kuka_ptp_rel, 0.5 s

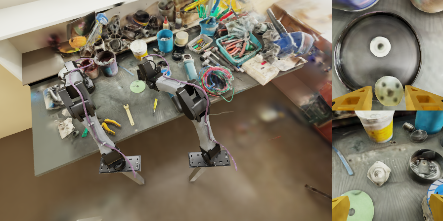R joints 38 121 90 -4 24 17, 503 65 147, 84 12 -53, 14 -99 0, 78. L joints 27 128 99 -36 1 0, 473 463 56, 39 18 -90, 44 -90 1, 29. Camera -197 -13 925, 48 -1 -88, -6 -100 -2

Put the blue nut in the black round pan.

R: PTP_REL {A1 -0.14, A2 10.33, A3 3.71, A4 8.71, A5 0.01, A6 -1.54}
L: PTP_REL {A1 0.48, A2 1.56, A3 -2.11, A4 3.55, A5 0.25, A6 0.24}
L: GRIP(0.0)
